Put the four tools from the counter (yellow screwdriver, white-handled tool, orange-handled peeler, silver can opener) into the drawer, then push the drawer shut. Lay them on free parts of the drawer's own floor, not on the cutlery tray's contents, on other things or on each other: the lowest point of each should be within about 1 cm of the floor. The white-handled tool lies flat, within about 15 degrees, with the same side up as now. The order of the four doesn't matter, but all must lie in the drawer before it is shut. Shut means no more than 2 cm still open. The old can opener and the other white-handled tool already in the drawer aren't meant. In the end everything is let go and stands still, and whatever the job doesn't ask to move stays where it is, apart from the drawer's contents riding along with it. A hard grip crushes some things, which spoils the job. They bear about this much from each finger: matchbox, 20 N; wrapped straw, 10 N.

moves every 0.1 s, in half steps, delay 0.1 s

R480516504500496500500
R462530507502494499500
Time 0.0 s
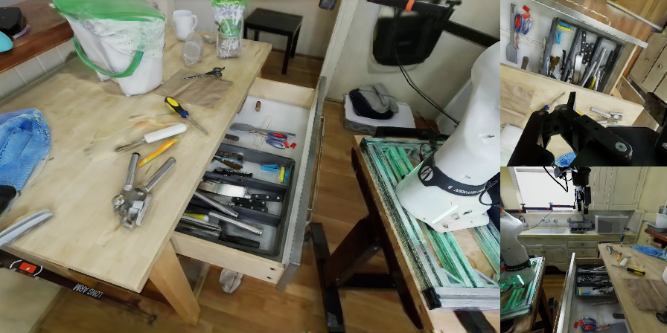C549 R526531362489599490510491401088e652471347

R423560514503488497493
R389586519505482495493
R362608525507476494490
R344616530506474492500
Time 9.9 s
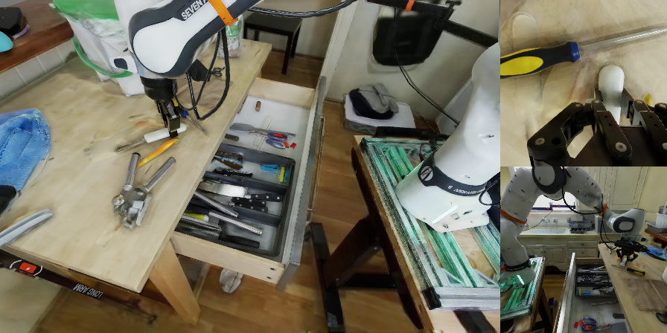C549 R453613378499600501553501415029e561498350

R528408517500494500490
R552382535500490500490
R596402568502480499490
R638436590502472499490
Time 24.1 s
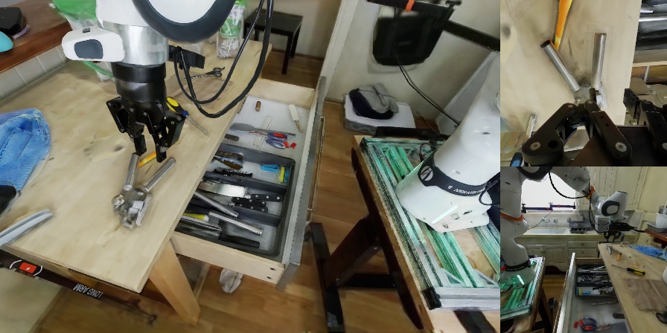C549 R457588332492597479594501466042e576484354

R490504501
R497500503
R503498503
R504496501
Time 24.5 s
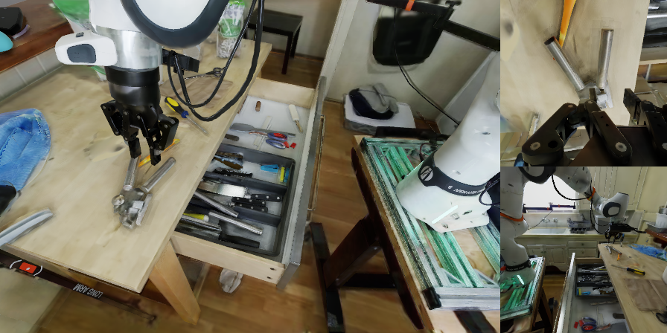C549 R454590331491597479594501465042e574486354

R506496500
R506496500
R506498500
R507498502
R505496503
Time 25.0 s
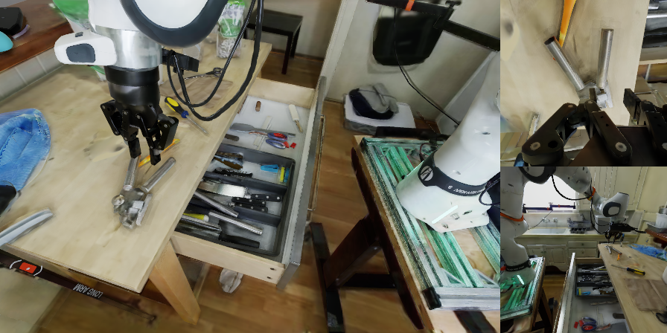C549 R454590331492597479594501465042e573486354

R504496501
R504496501
R504498501
hold
R504502501
R504502501
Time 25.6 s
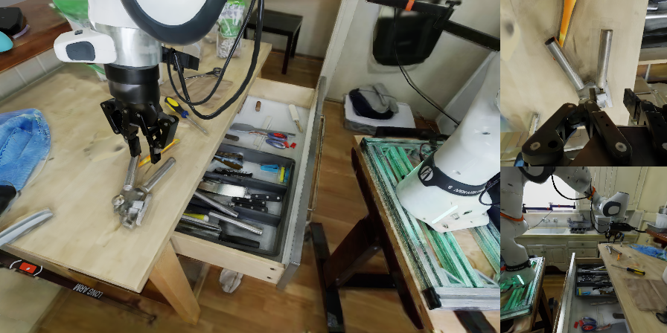C549 R454589332492597479594501465042e574486354

R504502499
R504502499
R504502499
hold
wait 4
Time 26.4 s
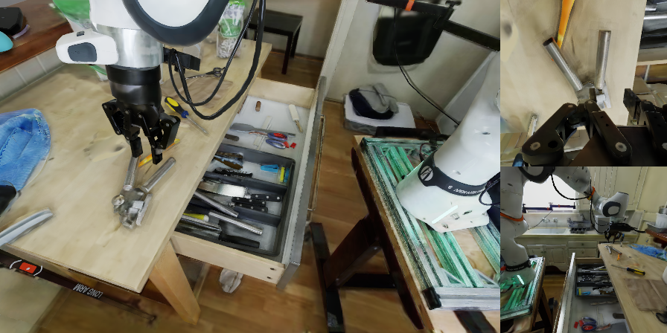C549 R455589332492597479594500465042e574486354

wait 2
R497528503
R497554505499502502500
R495578505
R491592505499504502500
R488588501
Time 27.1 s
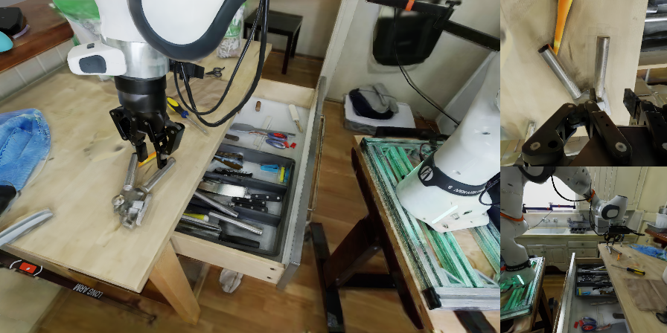C549 R456595332492598479593500464042e573487354

R485576500
R485560498
R485548498
R485532498
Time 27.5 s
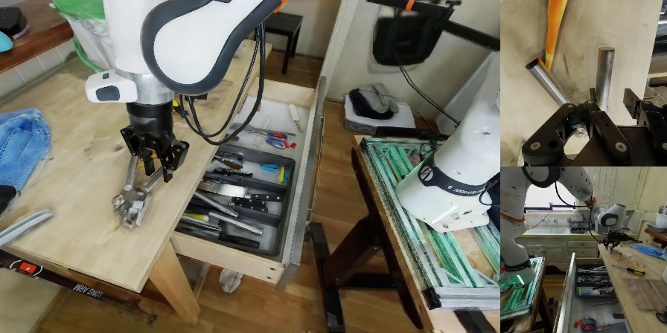C549 R456605333492597479593499463042e570490355

R485520498
R485512498
R485510500
R487508499
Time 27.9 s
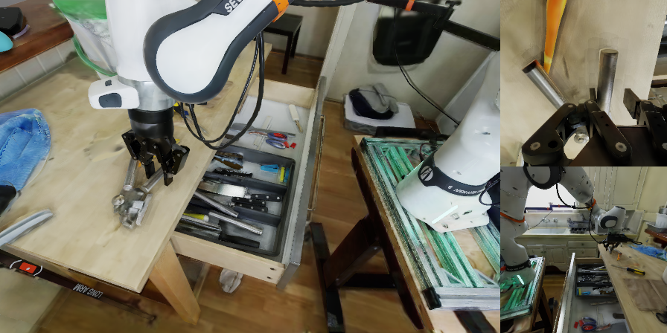C549 R456608333492597479593500463042e569491356

R489508499
R492504500
R492500500
R492498500
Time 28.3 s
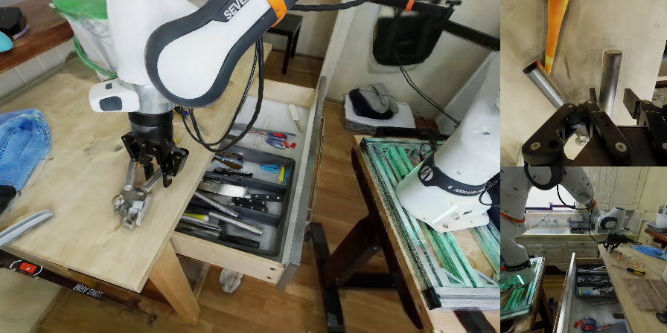C549 R455609333491597479593501463042e568492356

R494498500
hold
hold
hold
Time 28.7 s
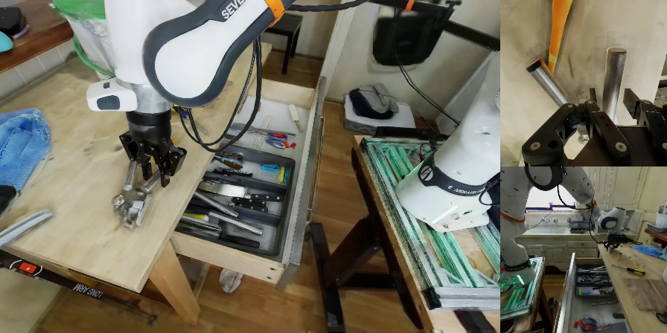C549 R454609333490597479593501463042e568492356

hold
hold
R502498501499498498460
R502498501499498498460
R504498501499498498461
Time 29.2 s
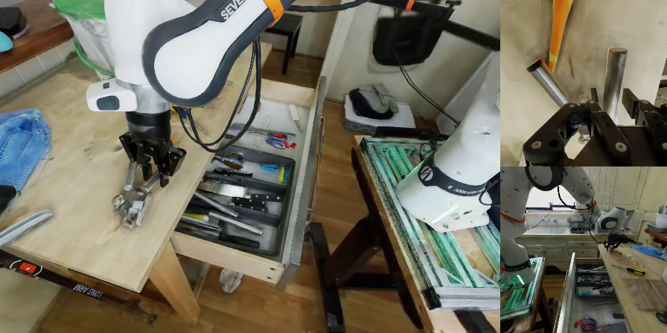C549 R454609333490597479593501463039e568492356

R504500501499498498470
R504500499499500498480
R502500499500500500481
R502500499500500500481
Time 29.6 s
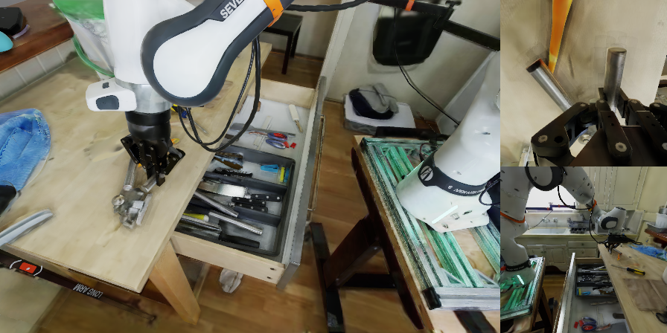C549 R454609333491597479593501463019e568492356

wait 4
R505472503
R505446505
R531416537500514500490
R553390570501526502490
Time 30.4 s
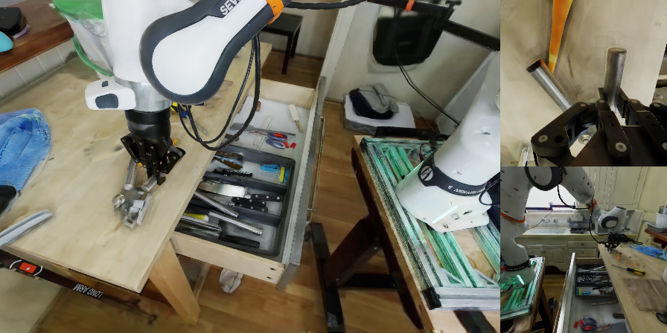C549 R455607333492597479593500464019e569491356

R587406608499542502490
R621434632498554501490
R643464644498560501490
R648482645499564502490
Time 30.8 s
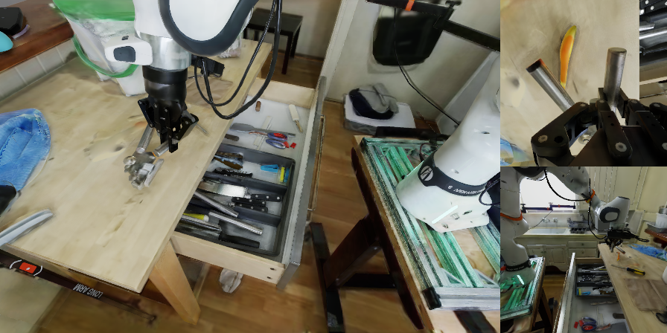C549 R463596349489598481586500448019e579482357

R645488644499564504490
R642488640502566506490
R638486640502566506490
R635484638502566508490
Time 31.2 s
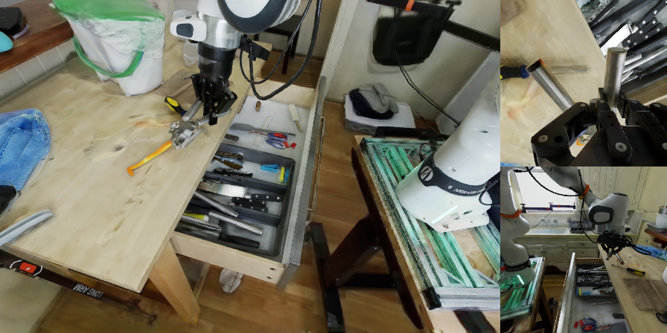C549 R482596374486598485567498426019e593475357

R633484639502566508490
R631486639502566508490
R629486640502566508490
R627488638502566508490
